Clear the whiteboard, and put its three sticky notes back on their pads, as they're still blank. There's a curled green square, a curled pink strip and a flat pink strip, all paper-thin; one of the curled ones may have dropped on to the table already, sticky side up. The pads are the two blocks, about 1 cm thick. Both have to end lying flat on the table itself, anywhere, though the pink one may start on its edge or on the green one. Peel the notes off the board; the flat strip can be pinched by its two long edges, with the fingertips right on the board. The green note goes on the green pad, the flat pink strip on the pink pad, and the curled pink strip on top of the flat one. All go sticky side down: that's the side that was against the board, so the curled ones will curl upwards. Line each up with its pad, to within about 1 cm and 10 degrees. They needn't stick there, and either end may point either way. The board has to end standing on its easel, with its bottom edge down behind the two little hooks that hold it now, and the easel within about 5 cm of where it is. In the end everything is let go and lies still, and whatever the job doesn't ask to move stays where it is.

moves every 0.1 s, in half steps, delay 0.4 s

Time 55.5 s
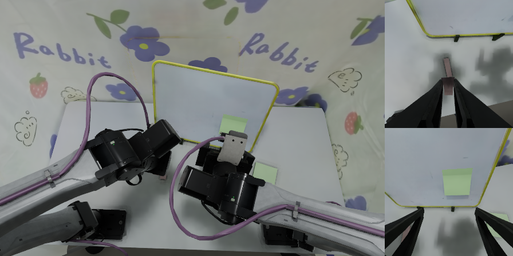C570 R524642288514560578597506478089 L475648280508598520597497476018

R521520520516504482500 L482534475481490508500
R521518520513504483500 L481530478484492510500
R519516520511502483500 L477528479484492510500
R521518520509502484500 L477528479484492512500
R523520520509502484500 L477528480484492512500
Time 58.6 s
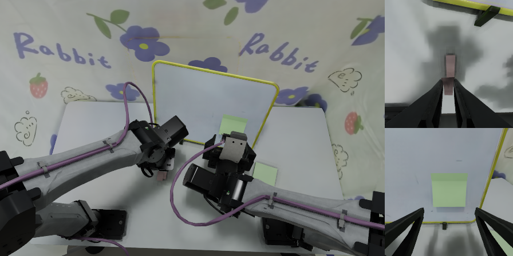C570 R529649295523544587597498475089 L473667279498600497600502493018

L510514510505504497500
L510512510505504495500
L510508510505504495500
L510506510503502495500
L510504510
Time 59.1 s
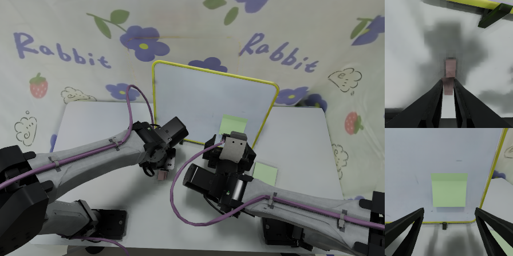C570 R529649295523544587597498475089 L473671280498600497600502493018

L510502508
L510500508503502497500
L510500508505502497500
L510500508
L507500505
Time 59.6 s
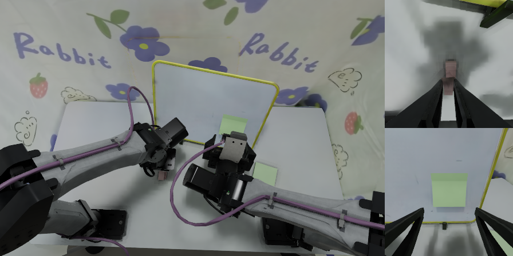C570 R529649295523544587597498475089 L473672280498600497600502493018

L505500503
hold
hold
hold
L500498500500500500522
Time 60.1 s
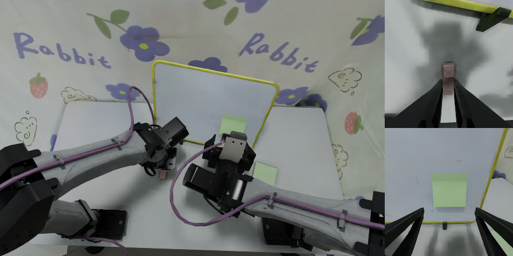C570 R529649295523544587597499475089 L475673281500600499600500492018

L500498500500500500522
L500498500500500500515
L500496500
R504504509 L500492500
R509510521 L500488500
